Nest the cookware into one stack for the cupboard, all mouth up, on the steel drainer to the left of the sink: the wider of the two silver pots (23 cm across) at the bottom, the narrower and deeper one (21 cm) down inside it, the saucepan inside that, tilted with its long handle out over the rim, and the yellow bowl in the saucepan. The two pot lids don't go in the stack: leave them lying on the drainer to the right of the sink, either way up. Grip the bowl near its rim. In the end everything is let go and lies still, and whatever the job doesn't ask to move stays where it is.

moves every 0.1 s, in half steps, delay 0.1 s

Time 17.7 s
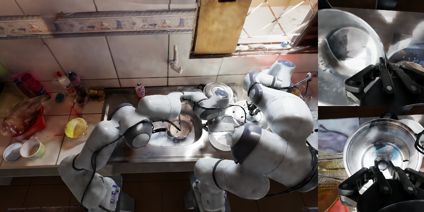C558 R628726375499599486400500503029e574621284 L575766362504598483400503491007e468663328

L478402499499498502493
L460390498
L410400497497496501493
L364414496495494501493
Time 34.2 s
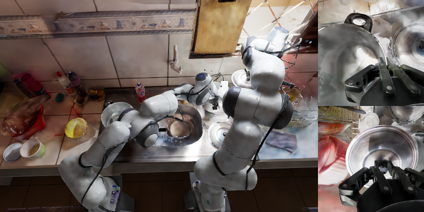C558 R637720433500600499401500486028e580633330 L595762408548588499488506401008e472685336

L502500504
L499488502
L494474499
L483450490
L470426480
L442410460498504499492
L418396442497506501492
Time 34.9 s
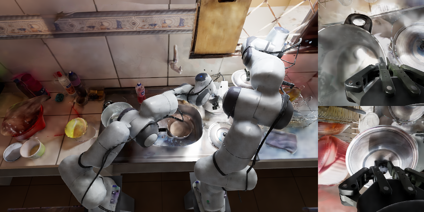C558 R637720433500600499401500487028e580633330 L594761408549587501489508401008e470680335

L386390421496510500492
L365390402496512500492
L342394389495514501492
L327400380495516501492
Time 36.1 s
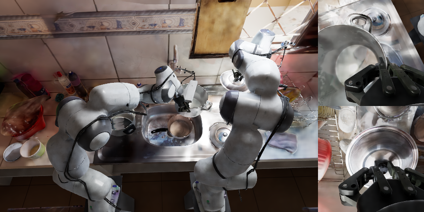C558 R612723432496600502401497488028e574628323 L533732382547587485466502406008e432629310

R418624467502498492490 L295452427502524501492
R454650471500498491490 L296456434502524501492
R490666481500498491490 L298462442502524501492
R507672492500498493490 L305466446501526498492
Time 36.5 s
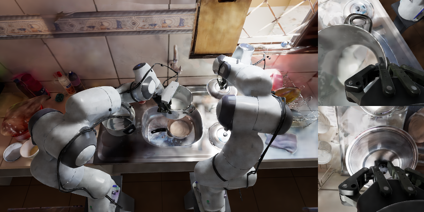C558 R599743428498600504401498488028e572628322 L504728378544587479454502411008e424623297

R512670502501498494490 L307470454501526498492
R510664510 L307476459503528499492
R510640515 L307480463502528501492
R510616515 L310482465502530501492
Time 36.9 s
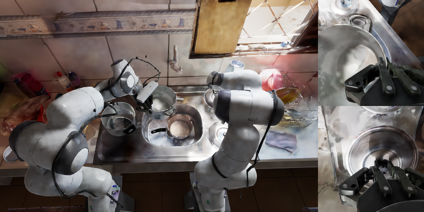C558 R599767426501600505401501490028e571632331 L476726378541587473442502419008e419621290

R512584516500494500490 L315482466500530500492
R512562516500494500490 L319480466500530500492
R512546516502494501490 L323478468499530497492
R511538518501494503490 L327474473499532497492
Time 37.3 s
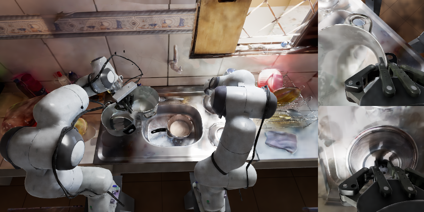C558 R599778426501600505401502490028e572637338 L447727378535588468431502428008e416621290

R511528518501492503490 L329474476499532497492
R511520518499492502490 L335476479498532496492
R512514519500494500527 L351480482496530495492
R511512520500494500527 L367482484494528494492
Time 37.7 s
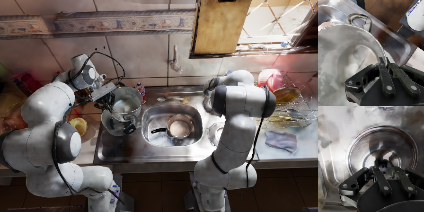C558 R599781425500600505401501489028e572638339 L419725379529589465421502439008e412621292

R511512520500494500527 L404484482494522494492
R510512519500494500519 L436482479494516494492
R510500515500494500506 L472482477494510494492
R507486508 L495478472494508494492
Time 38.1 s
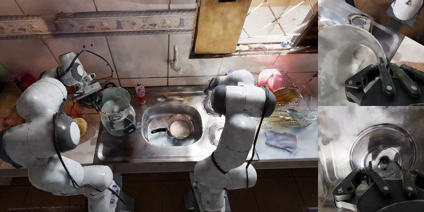C558 R600780427501600506401501488055e573639340 L405726380527589462416502445008e410622296

R502454501 L505478471496506495492
R499424495497496501500 L507476467496506495492
R475420474497490498500 L507478467496506495492
R454426455496482495500 L507478467496506495492
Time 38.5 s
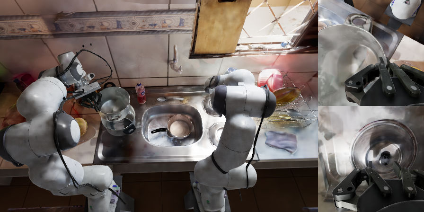C558 R599775430500600506401500486054e572637338 L405726380527588461416502446008e410622297

R414460425495474493500 L505480471
R378492398494470490500 L503482479
R353518382497468489500 L502486485
R346530378500470488500 L501492489
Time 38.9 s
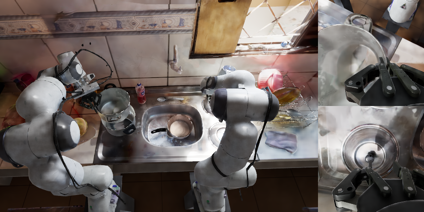C558 R585772422501600505404502473054e568633331 L405723378528587459415503448008e410622296

R347534376500470488500 L502500492
R351534378500472488500 L502506492
R353532382502472488500 L502508497
R356532385504472489500 L500508500
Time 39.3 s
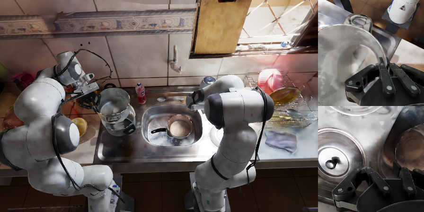C558 R561779408505600504410507457054e561630327 L406722376528587459415503448008e410622294

R356532385503472490500 L500506504
R356532385504472493500 L499504506
R357534388504472493495 L498502508
R357536391504472493495 L499502506
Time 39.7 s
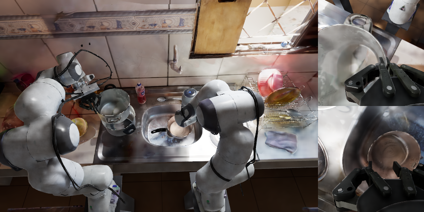C558 R537786393508599507418511444054e553630325 L406723376528587459415503448008e410622294

R370538401504474493495 L500502504
R388538410504476493500
R421532432504482493500
R450526451503486495500
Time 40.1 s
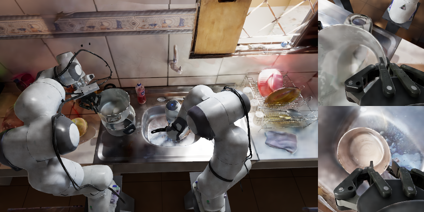C558 R517791380510599509426513434049e545631324 L405723376527587460415503448008e410622294

R478514474503492495500
R497506489
R504502498
R505500499
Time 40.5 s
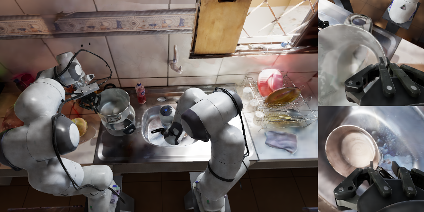C558 R513793377511599509428514432049e541633324 L405723376527587460415503448008e410622294

R504500498
R503500495
R501500494
R500500493
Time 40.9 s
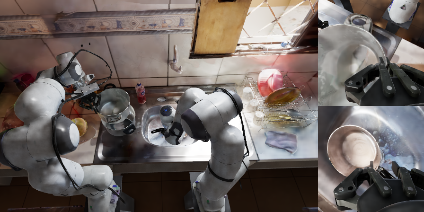C558 R514792377511599511429516432049e541632323 L405723376527587460415503448008e410622294

R500502496
R502502497
R504502498
R504500498
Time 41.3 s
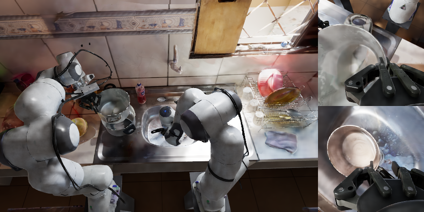C558 R514793377512599511429516432049e541633323 L405723376527587460415503448008e410622294

hold
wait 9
L503500499499502497492
L505502496499502495492
L506512494496504491492
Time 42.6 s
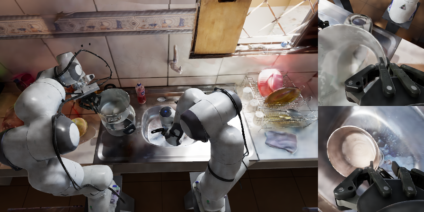C558 R514793376512599511429516432049e541633323 L405723376527587460414503449008e410622295

L507524492496504491492
L508534493496502491492
L507542495497498494492
L506550497499498495492
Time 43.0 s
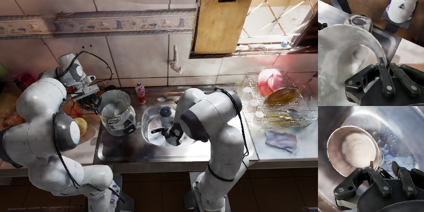C558 R514793376512599511429516432049e541633323 L406727376528586457413504451008e410622297

L508554498499496495492
R502510501 L509558496499496495492
R503524502 L509562496500496496492
R507554504500496500500 L509564496501496494492
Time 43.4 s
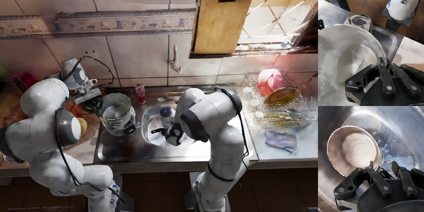C558 R514793377511599511429516432049e540633324 L405736376528586457413503451008e409623301

R510582506500494500500 L510566494501496494492
R510596506498494499500 L512566495500496496492
R508598509 L510564494
R500586516 L510556494
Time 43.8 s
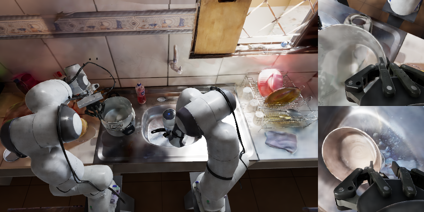C558 R517802375509599510430514430049e536638329 L405746376528586457413504451008e409624305

R494572522 L512550495
R490550522 L512540495
R489534519 L512534495
R491522516502498497460 L512520495
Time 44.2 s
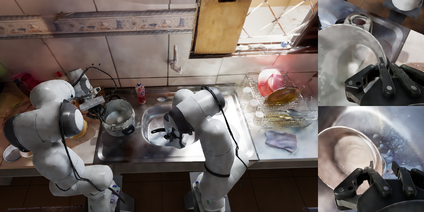C558 R517809376509599510430514430049e531644334 L405753376528586457413503450008e408626309

R492514514502498497460 L513510494
R493514512502498497460 L513502494
R493514512502498497468 L513500494
R496514511502498497483 L513500494
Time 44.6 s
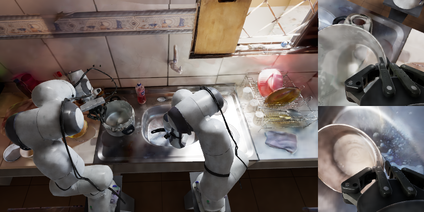C558 R517809377510599510431514429008e530645335 L405755376528586457413503451008e408626311

R497514505502500497492 L513500494
R501512503499500497493 L510500494
R501512503499500497493 L506498494
R501512503 L503498495
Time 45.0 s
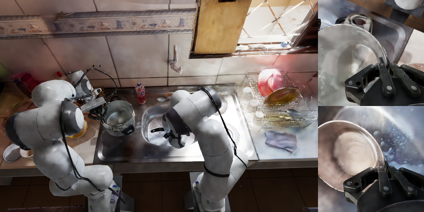C558 R516809378510599511431515430007e529645334 L406755376530585457414505450008e408626311

R501512503 L502496497
R501512503 L500496496
R501512503 L500496496
R501512503 L499496497
R501512503 L498496499
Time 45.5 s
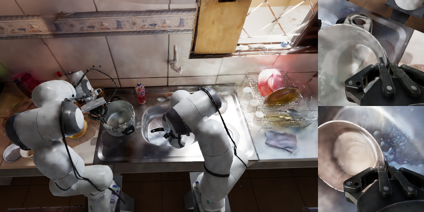C558 R516809378510599511431515430007e529645334 L407755375530585457414505449008e408626310

R501512503 L497496501
R501512503 L497496501
R501512503
R501512503
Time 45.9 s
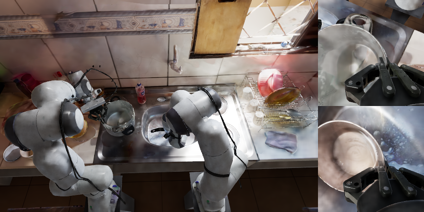C558 R516809378510599511431515430007e529645334 L407755375530585458414505449008e408626310

R501512503
R501512503
R501512503
R501512503
R501512503 L500500500500502500528
R501512503 L500500500500502500527
R501512503 L500500500500500500528
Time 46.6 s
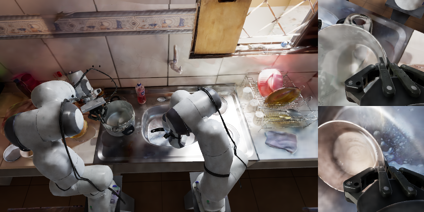C558 R516809378510599511431515430007e529645334 L407754375530585458414506450020e408626309

R501512503 L498502499498500499515
R501512503 L500508496
R501512503 L500510496
R501512503 L500510496
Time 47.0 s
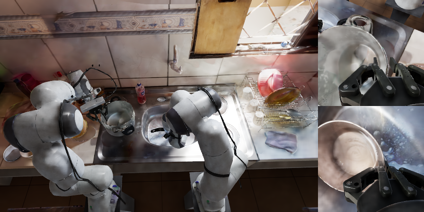C558 R516809378510599511431515430007e529645334 L406753375530586458414506450036e409625309

R501512503 L501508498
R501512503 L500508500
R501512503 L499508502
R501512503 L498506503
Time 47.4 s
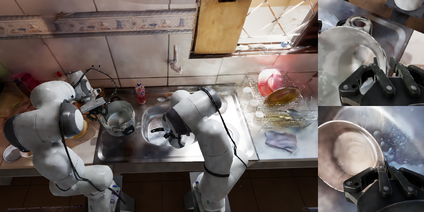C558 R516809378510599511431515430007e529645334 L407754375530585457414506450036e408626309

R501512503 L498504503
R501500503 L494492510
R501488503 L491480516
R501458503 L483452530
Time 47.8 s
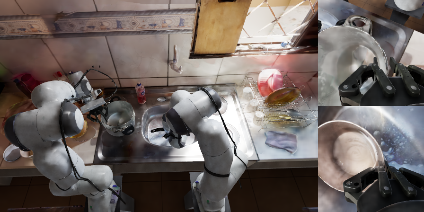C558 R516809378510599511431515430007e529645334 L406754375531585457414506450036e408626310

R499426502498498499493 L474430538
R495380501500496500493 L466426543506502506500
R492338502501492503493 L460428542512504511500
R495308497501488503493 L453436538520508521505
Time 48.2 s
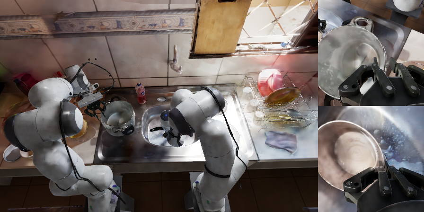C558 R513802380512599511432517429007e535639329 L404746382531586459414507450036e408625309

R502292488498488503493 L447440532528512528505
R508306477498490503493 L448442530532512530507
R510328471498490503493 L454446529533512531500
R512372470498492503493 L466460515527508525500
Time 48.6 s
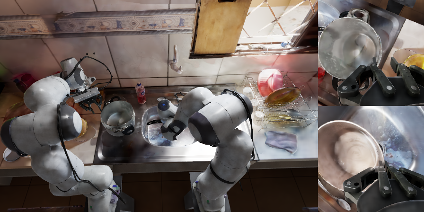C558 R511776382512598513435517426007e549627315 L396738389520593469411504455043e409624304

R513408473498494503493 L478472506522506522500
R514444476496494502493 L488484498513504517500
R512468479496496502493 L491492495508502514500
R511478481495496504493 L494494494506502513500
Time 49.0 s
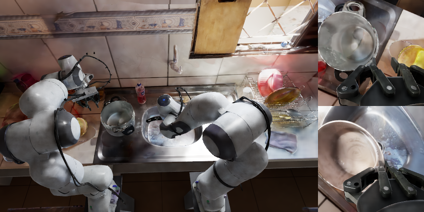C558 R512767380512598513437518425007e555623305 L394735390515596475410503457043e409623299

R508480482495498504493 L493496496506502510500
R509480484 L496494495506500510500
R508478486 L496494495506500510500
R509478489 L497494494504500509500
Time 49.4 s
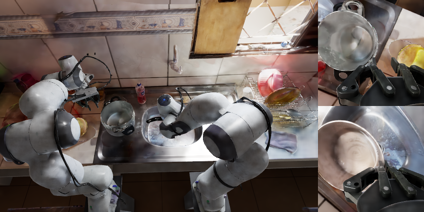C558 R512767379511599512436516424007e556623304 L394735390513596476409502458043e410622298

R507480492 L499494495503500506500
R505486496 L499494495
R502492497
hold
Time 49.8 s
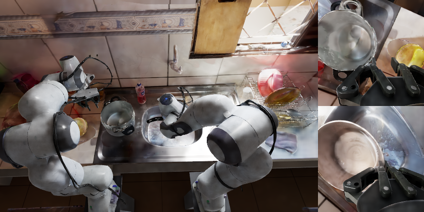C558 R513764378510599512437515424007e558622302 L394734389510597478409500458043e410622296

R497504501 L499502502
R496506502 L498504503
R495506504 L498504503
R497506505 L498504503
R497506505 L498504503
R497506505 L498504503
R497506505 L498504503
R497504505 L498504503
R495504504 L498504503
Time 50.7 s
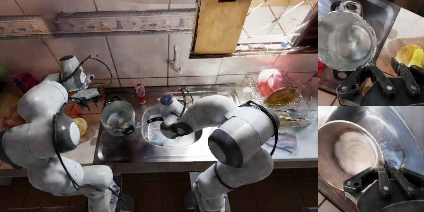C558 R513764377510599511437515424007e559622301 L394734389510597478409500458043e410622296

R494502506 L498502503
R494500506 L498500503
R494500506 L498498503
R495500504 L498498503
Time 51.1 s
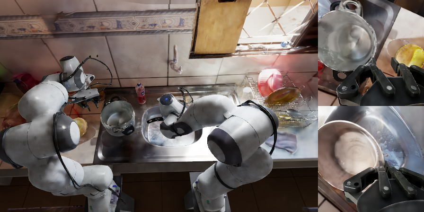C558 R513765378510599511437515424007e558622302 L394735389510597478409500458043e410622296

R499500502 L498496503
L498498503
hold
hold
